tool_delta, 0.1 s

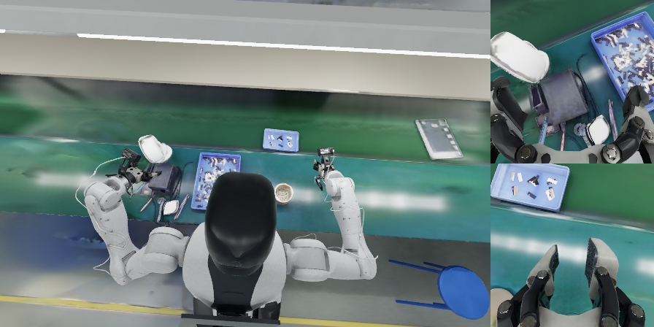R 403 1064 446, -8 62 78, 99 0 10, 34. L -437 945 369, 38 58 72, 88 0 -47, 120. Camera 1234, 1 93 37, 100 -1 0

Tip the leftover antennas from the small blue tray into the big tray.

R504485563495498505499
